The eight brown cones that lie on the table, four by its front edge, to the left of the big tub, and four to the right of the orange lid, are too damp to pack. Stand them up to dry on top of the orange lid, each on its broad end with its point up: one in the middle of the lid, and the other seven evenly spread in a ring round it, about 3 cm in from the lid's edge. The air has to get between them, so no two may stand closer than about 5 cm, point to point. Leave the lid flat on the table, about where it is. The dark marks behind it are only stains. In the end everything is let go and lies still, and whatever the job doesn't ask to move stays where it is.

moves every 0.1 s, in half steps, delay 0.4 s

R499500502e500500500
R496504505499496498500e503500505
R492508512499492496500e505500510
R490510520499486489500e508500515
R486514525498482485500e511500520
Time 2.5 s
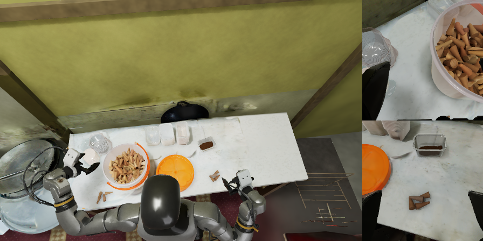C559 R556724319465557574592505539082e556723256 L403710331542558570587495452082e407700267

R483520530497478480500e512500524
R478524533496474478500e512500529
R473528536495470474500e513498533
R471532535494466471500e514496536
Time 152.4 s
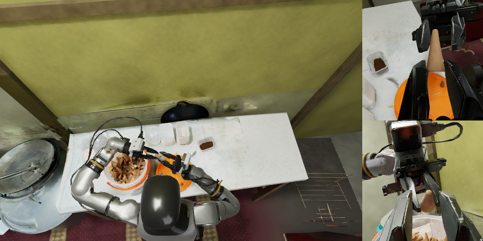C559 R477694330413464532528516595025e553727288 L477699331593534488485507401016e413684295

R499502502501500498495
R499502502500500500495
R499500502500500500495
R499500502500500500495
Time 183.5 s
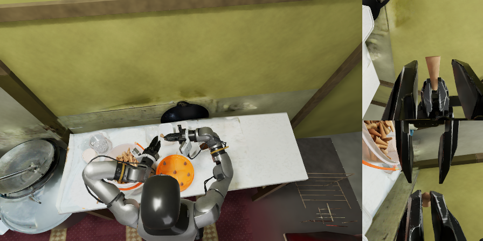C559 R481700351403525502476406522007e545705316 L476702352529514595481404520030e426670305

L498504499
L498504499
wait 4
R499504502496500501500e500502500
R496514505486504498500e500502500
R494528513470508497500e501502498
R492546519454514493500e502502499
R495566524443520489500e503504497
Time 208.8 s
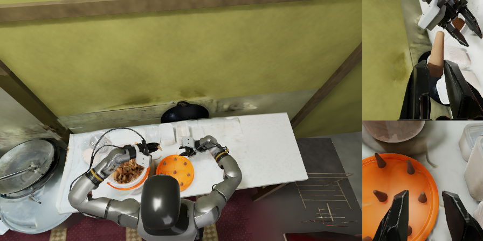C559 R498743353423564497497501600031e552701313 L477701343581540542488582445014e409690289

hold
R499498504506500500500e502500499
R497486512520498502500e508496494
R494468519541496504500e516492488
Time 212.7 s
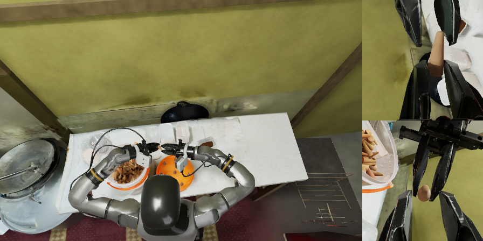C559 R479698338402512518494406534025e561693304 L477700343582539542488583445014e409690289

R496504501498500499495
R498502499498500499495
R498502499500498500495
R498500499500498500495
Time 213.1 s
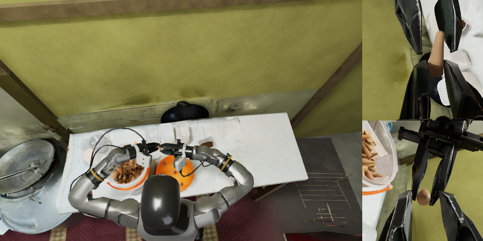C559 R477698338402512518494406534025e561694305 L477700343582539542488583445014e409690289

R498500499500498500495
R500502500501500498495
R500502500501500498495
R500500500500500500495
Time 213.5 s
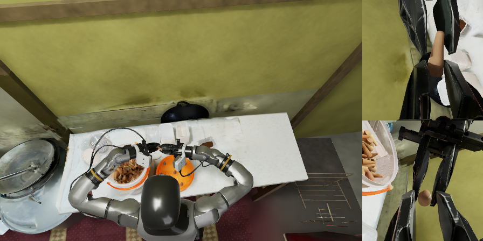C559 R477698338402512517494406534018e560694305 L477700343582539542488583445014e409690289

R499500502500500500495
R500500500500500500495
R500500500500500500495
R500500500500500500495
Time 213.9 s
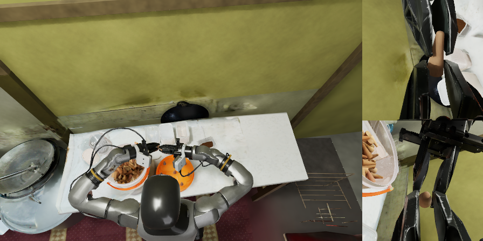C559 R477698338402513517494406534011e560694305 L477700343582539542488583445014e409690289

R500500500500500500495
R500500500500500500508
hold
hold
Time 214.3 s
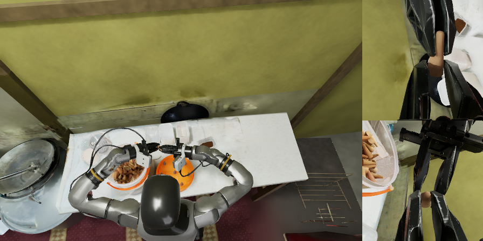C559 R477698338402513517494406534008e560694305 L477700343582539542488583445014e409690289

hold
L500500500499500502517
L500500500499500502517
L500500500500500500510
hold
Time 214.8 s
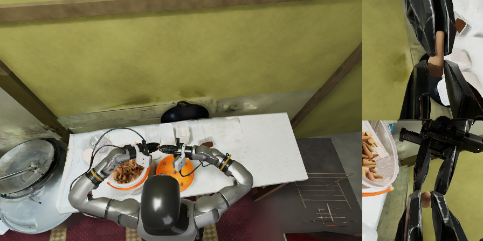C559 R477698338402513517494406534009e560694305 L477700343582539542488583445014e409690289

hold
hold
L488496499
L480494498
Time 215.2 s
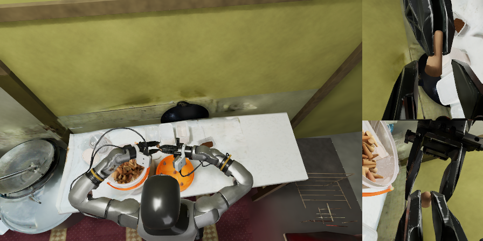C559 R477698338402513517494406534009e560694305 L477700343582540541488582445030e409690289

L476494497
L480494496
L482494497
L484494497
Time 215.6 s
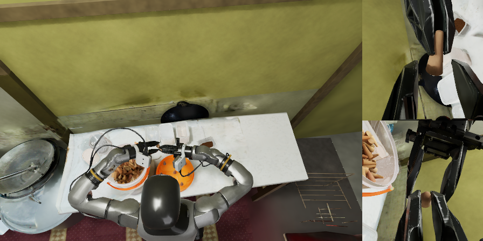C559 R477698338402513517494406534009e560694305 L476700343582540542488583445030e409689288

L482496497
L482496497
L488496497
L494498498
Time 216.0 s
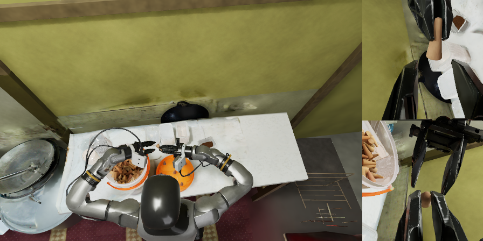C559 R477698338402513517494406534009e560694305 L472699343582540542488583445030e409688285

hold
hold
hold
hold
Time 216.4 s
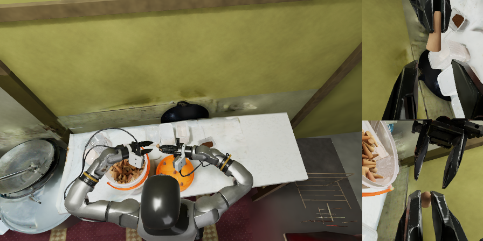C559 R477698338402513517494406534009e560694305 L470698342582540542487583446030e409687283

hold
hold
hold
R499514504493502496500e499502502
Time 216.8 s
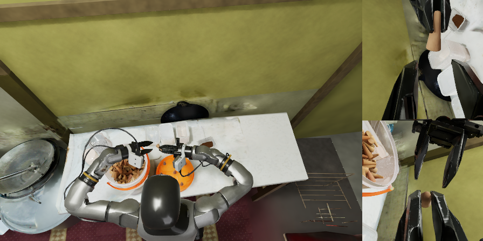C559 R477698338402513517494406534009e560694305 L470698342582540541488583445030e409687283

R495550511477506487500e493506508
R490602514452508471500e485514516
R491652503428510456500e478522525
R502690480411508440500e473526527
R516706444404504430500e469526526
